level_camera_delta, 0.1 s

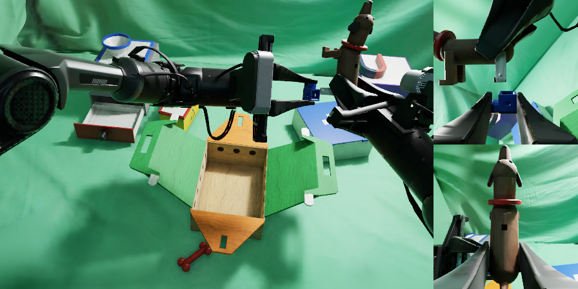R 200 308 451, -37 -8 92, 88 29 38, 30. L 150 343 483, 99 7 7, -2 83 -56, 26. Camera 575, 2 69 72, 100 -4 0

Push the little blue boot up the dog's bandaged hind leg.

R500500500500500500470 L504495498500498500474
